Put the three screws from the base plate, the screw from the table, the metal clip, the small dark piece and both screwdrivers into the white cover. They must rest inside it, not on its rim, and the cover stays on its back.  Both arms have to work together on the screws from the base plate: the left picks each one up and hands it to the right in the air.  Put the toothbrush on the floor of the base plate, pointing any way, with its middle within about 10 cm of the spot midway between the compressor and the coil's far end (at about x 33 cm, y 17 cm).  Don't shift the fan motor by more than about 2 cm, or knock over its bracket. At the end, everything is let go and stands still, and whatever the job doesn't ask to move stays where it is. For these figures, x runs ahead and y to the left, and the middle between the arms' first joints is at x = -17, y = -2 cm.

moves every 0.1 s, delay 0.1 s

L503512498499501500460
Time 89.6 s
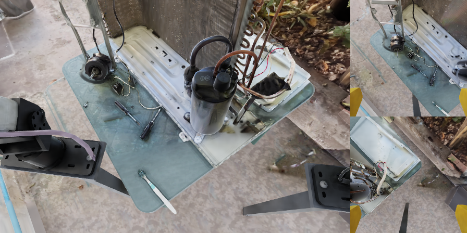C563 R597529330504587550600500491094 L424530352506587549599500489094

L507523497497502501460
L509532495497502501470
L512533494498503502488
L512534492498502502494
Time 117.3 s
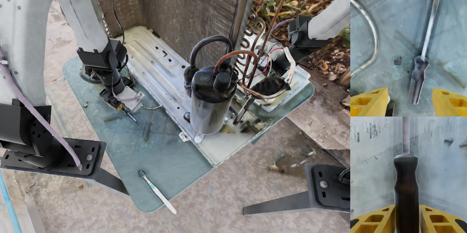C563 R578673381476594524572500570021 L439666350502600501441501419042

R495510491 L494508491497498501500
R496510491 L494508491497498501500
R496507492498499500514 L495506492
R498504495499499500510 L497503496
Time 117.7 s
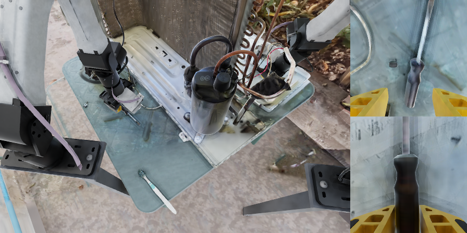C563 R577675380476594523571501570022 L438667348501600499441500419042

R500501498499500500508 L498501499
R500501497
R500501497
R500501498
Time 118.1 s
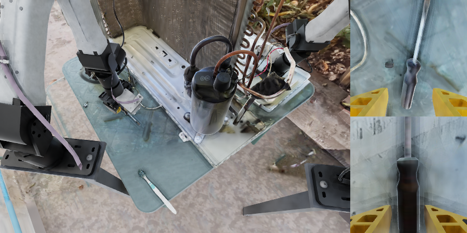C563 R577675380476594523571501570031 L437668347501600498442499419042

R500501498 L500503500
R500501498 L500506500
R500501498 L501507500
R500501498 L501504501
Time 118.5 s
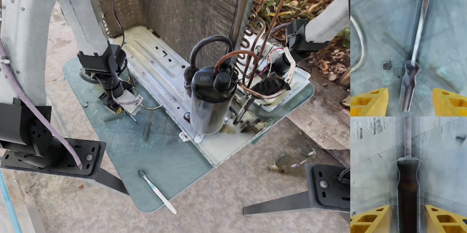C563 R577675380476594522571502570031 L437669347501600498442498419042

L501501502
L501500503
L501500503
L501500502
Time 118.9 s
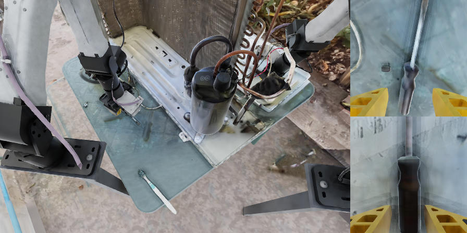C563 R577675380476595522571502570031 L437670347501600498442498419042

hold
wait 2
L497507502497501502500
L494514503494501504500
L494512502495501504500
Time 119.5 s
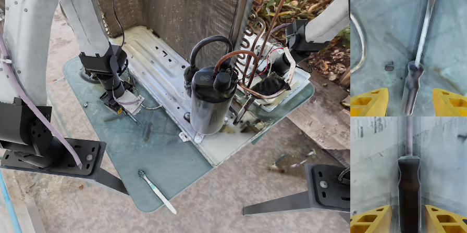C563 R577675379476595522571502570031 L437671349500600497442498419042

L494512498496501503500
L494511497497501502500
L495512496497501502500
L495510496497502502500
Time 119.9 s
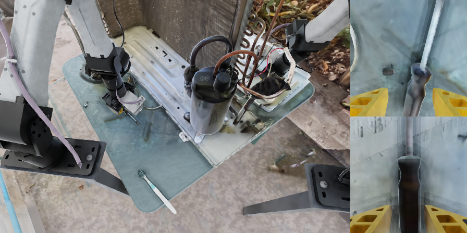C563 R577675379476595522571502570031 L436676350497600495442494418042

L496509496497502502500
L497506497497502501500
L497506496497502501500
L497507495
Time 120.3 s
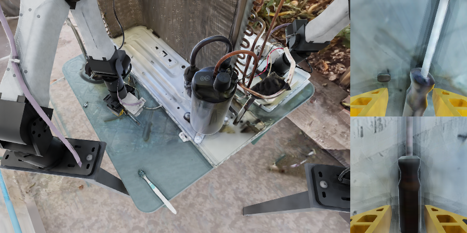C563 R577675379476595522571502570031 L436679350496600494443493419042

L497507495
L498504495
L498502496
L498502496
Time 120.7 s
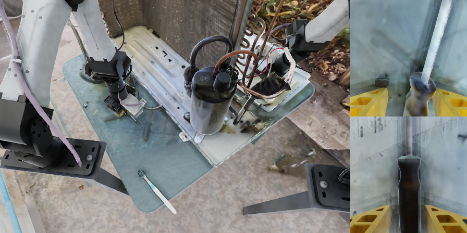C563 R577675379476595522571502570031 L436680350496600493442492419042

L498502496
L498502496
L498502496
L498502496
L498502496
L498502496498502500460
L498502496498502500460
L498501495498502500483
L498501495498502500484
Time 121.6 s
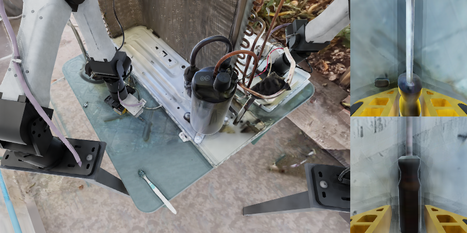C563 R577675379476595522571502570031 L436680350496600493442492419017

L498501496498502500484
L498501496499501500484
L498501496
L498501496
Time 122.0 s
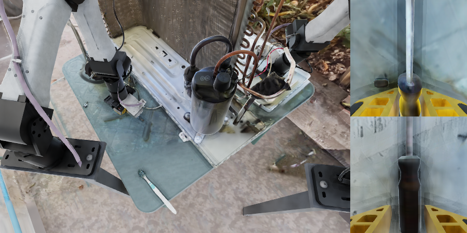C563 R577675379476595522571502570031 L436680350496600493441492419017

L499501496
L499501496
L499501496
L499501496
L499501496
L499501496
R501490501 L499499498
R501481502 L500497501
R504466502 L500495504501500500490
R508449509504500501500 L501493507
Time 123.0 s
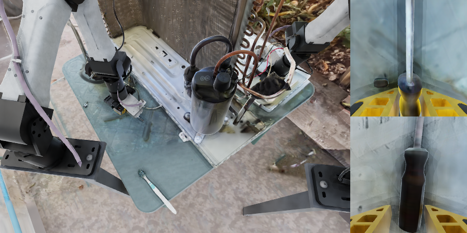C563 R576676375476595517571506570031 L436680350496600493441492420017

R511441520508500501500 L501493508502499499490
R520435522511500504510 L501481507
R528435511510501508510 L501469506
R535437498508502511506 L506447505502498499490
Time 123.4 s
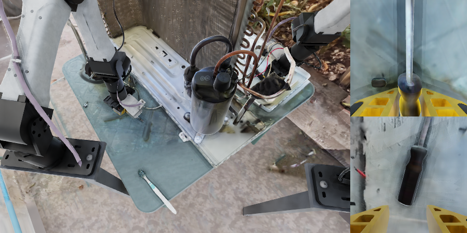C563 R578665374474595517572507569038 L435679348496600491441490420018

R535438494509501512500 L513431512505498497490
R528435493511500513500 L522430518504492492490
R523433493512499514500 L528438515501486487490
R518431492512499515500 L535446508498482483490
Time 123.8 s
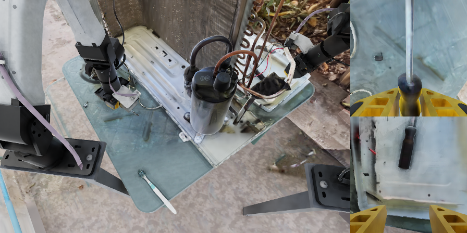C563 R589651367464591520575515565041 L435662347497599488444488418018

R515430491513499515500 L539448502496480481490
R508430488514500515500 L542448502495478480490
R502430487514500515500 L543446503495478479490
R494431486513500515500 L544446502495477479490
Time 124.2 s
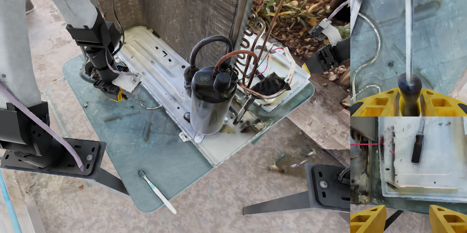C563 R593635359452584525574524563041 L443648345514597480458488410018

R489432486513500514500 L545445501495477479490
R482435485513501514500 L545445498493477478490
R478437484513501513500 L546445496492478478490
R472441484512502513500 L547445495492479478490
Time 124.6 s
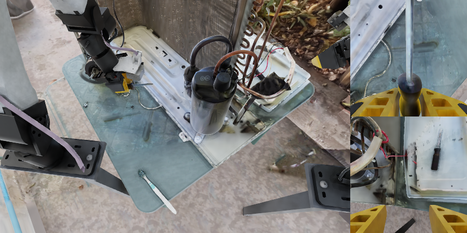C563 R588617350440574531571531563041 L454633344537590479479486403018

R469443485510503513500 L547444494492479478490
R464447484508503514500 L546443493491479478490
R461449486508503514500 L545443491489479478490
R457451486508503514500 L545443490488479478490
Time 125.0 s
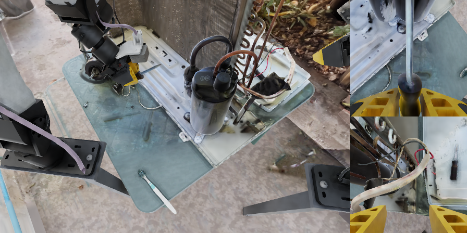C563 R578604342433565536569536562041 L464621342556581483496482402018

R456452485507503514500 L544443489488479477490
R455453483506503515500 L545441490489479477490
R454455483504503515500 L545439488487480477490
R457460483502503515500 L543441486486481478490
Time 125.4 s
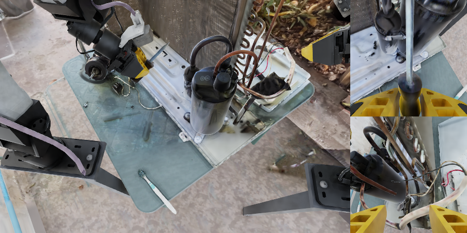C563 R565593337429556542567538564041 L473609340571570490511476404018

R460464483501504515500 L539444484485483480490
R468471486499504513500 L531453483484486483490
R468473485498503513500 L530455483484487484490
R467473485499503512500 L530455483484487484490
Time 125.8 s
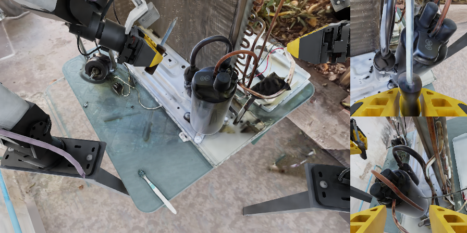C563 R553584333424547545564543564041 L484597339582557500523468408018

R470476486499503511500 L527458482485489485490
R471477487499504510500 L527458482485488485490
R470479488498505510500 L527459482484487485490
R473481489498506509500 L524463483485488488490
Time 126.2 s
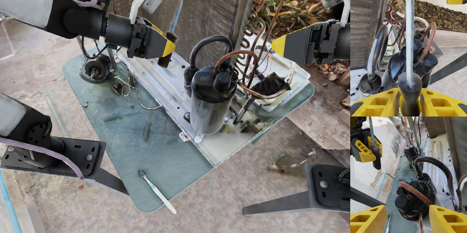C563 R541578328419538545559547565041 L492586336590544508528458414018

R473481490498507509500 L523464486485487488490
R472481491499507509500 L523463488487485487490
R476482493500507508500 L521465489488486488490
R479483495500508508500 L519467491488486489490
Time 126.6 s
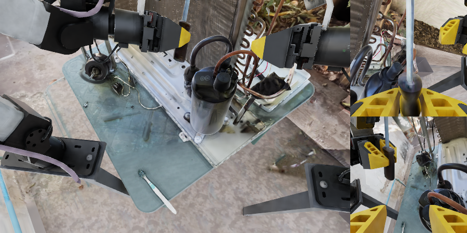C563 R530573322416531545555552565041 L500576333593533514531446422018

R481484497500508507500 L516470493490487489490
R483484498501507507500 L515471493492488490490
R488485500502507506500 L512473494493490491490
R492488501502507505500 L510474495495491491490
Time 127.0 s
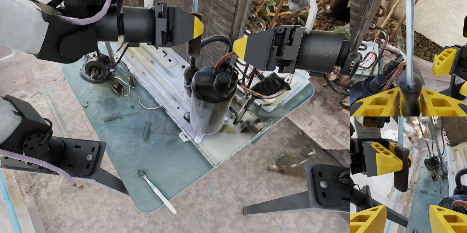C563 R521569319415525547552556564041 L506570330593528522535436432018

R494491501502506504500 L508474497497492491490
R495492501502505503500 L507474496499494491490
R495492501502504503500 L507475495499495492490
R495491501502504503500 L507475494500496492490
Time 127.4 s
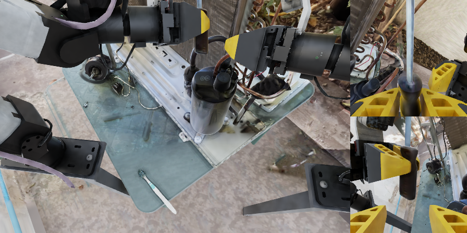C563 R518568318416524549553557563041 L508568330593526527538433436018

R495490500503503503500 L507474494500496492490
R495489500503503504500 L507473494500497491490
R497489502503503504500 L506474495501498492490
R500491502503503503500 L504475496502499493490
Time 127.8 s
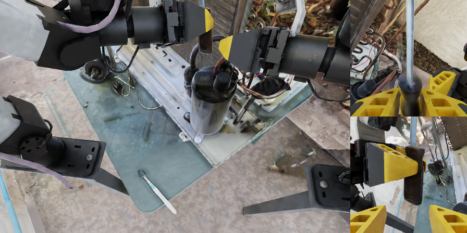C563 R515567318416522550553558562041 L509567330592525530539431439018

R501492502503502502500 L504476495502499493490
R501491502503502502500 L504476495502500493490
R501491501503501502500 L504476494502500493490
R501491501503501502500 L504476494503501493490
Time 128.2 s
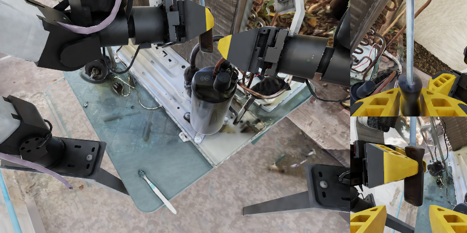C563 R515567318417522551553558561041 L510566330592524531539430440018

R501491501503501502500 L503480496503501494490
R501493500 L502488498501500497490
R501495500 L502494499
L501495500
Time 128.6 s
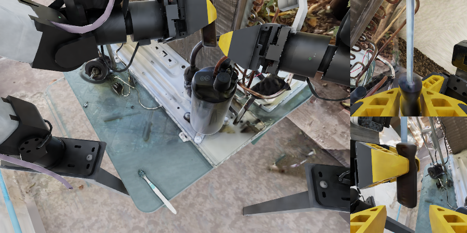C563 R516565318417520552553558562041 L510562329593519531535429439018

L501497501
L501497501
L501498501
hold
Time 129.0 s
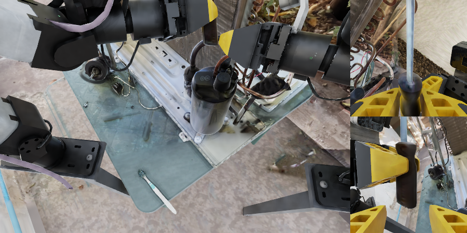C563 R516565318417519552553558562041 L511561329593519531535429439018

hold
R494502504
R489502507
R488505508
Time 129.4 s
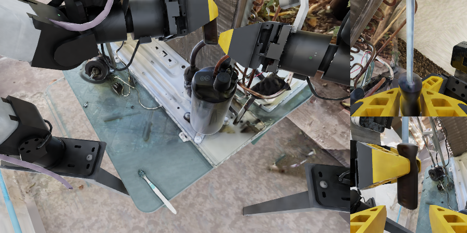C563 R514566319417519552552558563041 L511561329593519531535429439018

R488501509
R488494510
R488492510
R488491511
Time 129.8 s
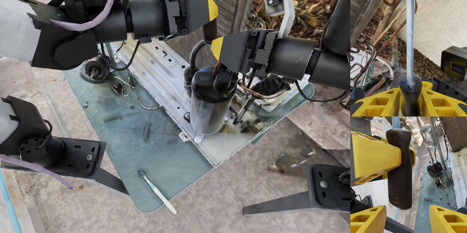C563 R512569320417522552554558562041 L511561329593519531535429439018

R489491510
R489490509
R489490509
R490490509
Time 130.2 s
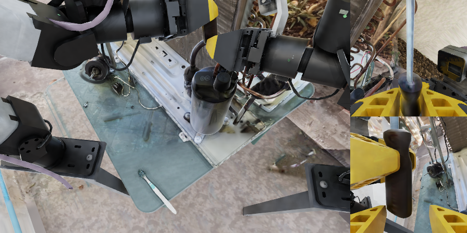C563 R511569321417522552554557562041 L511561329593519531535429439018

R492490508
R494490506
R494490506
R494490506
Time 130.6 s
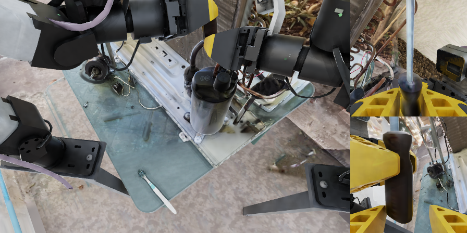C563 R510569321417522552554557562041 L511561329593519531535429439018

R494490506
R495492504
R497496502
R499499501500500500460
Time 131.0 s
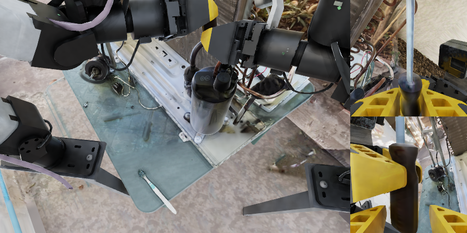C563 R508567323417520552553558562041 L511561329593519531535429439018

R500500501500500500460
R501501501500501499475
R501501501500501499475
R501500501500501500475
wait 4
L500501500500500500514
L500501500500500500511
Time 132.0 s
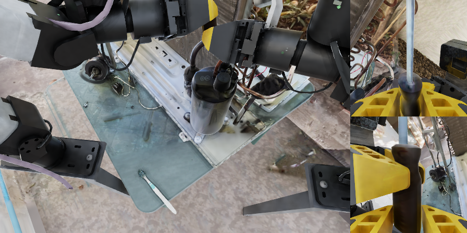C563 R508567323417519552553558562026 L511561329593519532536429439019

L500501500500500500509
hold
R498500498
R498500497
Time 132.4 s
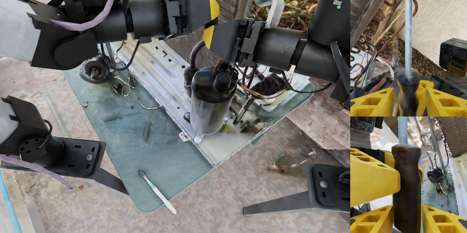C563 R509567324418520554554557561026 L511561329593519532535429439029

R508499492 L491500498
R518498486 L483499495
R532500483501499498490 L476506494499501503500
R540509482501500494490 L471520495498501507500
R542516483501500492490 L470532497496501510500
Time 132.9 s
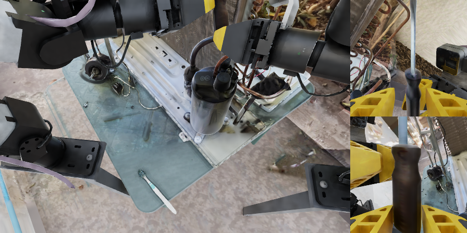C563 R515566320419521554555558560026 L507557328593517532534430437029

R528513486502498494490 L478528496497502508500
R527515489503498493490 L482530497497503509500
R531522489502498490490 L482537499497503511500
R538527488502499488490 L480543501496502513500
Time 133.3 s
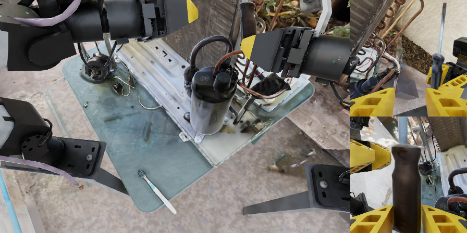C563 R528570317423529556562554557026 L500563329592525531540431439029

R526518490504497491490 L484537499496502511500
R525518491505496490490 L484540499496503511500
R529522491503497488490 L483543500495503512500
R535525491503498487490 L480549500494502514500
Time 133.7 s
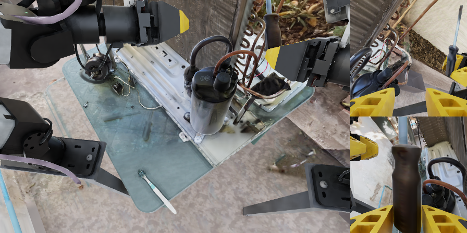C563 R537573316427535559568547556026 L497569330590532531544434439029

R523516492505496491490 L484540497495502512500
R522515494506494490490 L483538497496503511500
R526520494505495488490 L481540499495503512500
R533521496505496486490 L479545500494502514500
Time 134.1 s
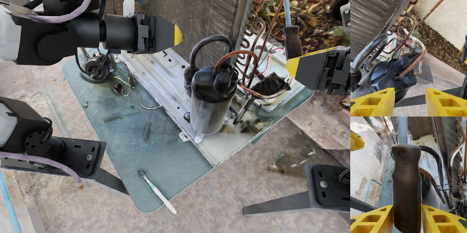C563 R549579315434544561575540553026 L493578332586543529551437441029

R521513497506494490490 L484534497496502510500
R520510501507492490490 L484530499497503509500
R524509504506492490490 L482534500496502510500
R531513506505494489490 L480540501495502512500
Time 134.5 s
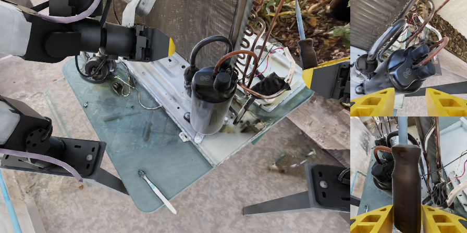C563 R559587315441552561580532551026 L489587333581552527557441443029

R521506505507493491490 L485529499496502509500
R520505508508492491490 L485527500497503509500
R524507512506492492490 L484527503497502510500
R531512516504493492490 L481532505496502511500
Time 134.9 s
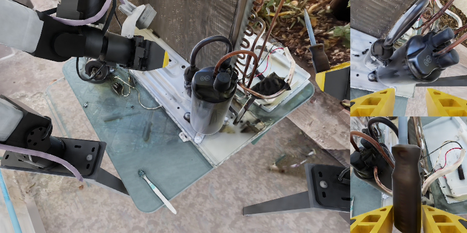C563 R568592317445559559582525551026 L485597334575562523562445444029

R522507512505493493490 L485524504498502508500
R521506516506493493490 L485524504498502509500
R524507522506494491490 L483527505498502510500
R530512525503496491490 L480532506497501512500
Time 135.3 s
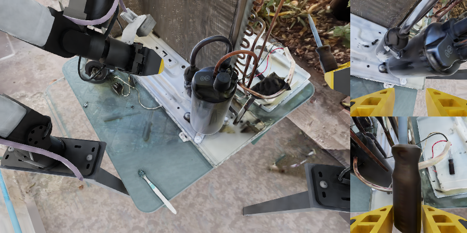C563 R577596322446563556581521554026 L481604335570569520566449444029

R522509517502497493490 L482526504498500510500
R521511519502498493490 L482525504498500510500
R521513524501498492490 L481528505497500511500
R525516529499498492490 L478534506496500513500
